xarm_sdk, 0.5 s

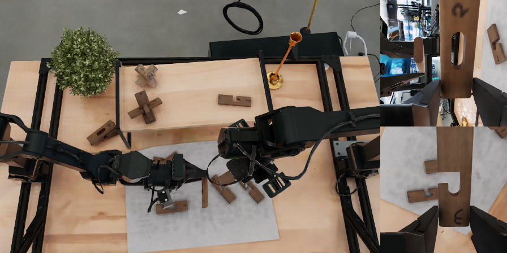R -29 -121 180, -6 14 -99, 85 53 3, 28. L -44 -13 146, 0 -98 -21, -5 21 -98, 28. Camera -201 26 926, 35 -2 -94, -2 -100 1
right.set_servo_cartesian([-29.0, -121.4, 179.7, 178.4, -8.7, 122.1])
right.set_gripper_position(296)
left.set_servo_cartesian([-44.2, -13.5, 145.8, -102.0, -2.8, -179.6])
left.set_gripper_position(296)

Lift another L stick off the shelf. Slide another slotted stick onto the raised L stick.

right.set_servo_cartesian([-33.2, -120.5, 179.7, 178.3, -8.7, 122.8])
right.set_gripper_position(0)
left.set_servo_cartesian([-42.4, -17.5, 149.5, -97.6, -0.1, -179.8])
left.set_gripper_position(0)
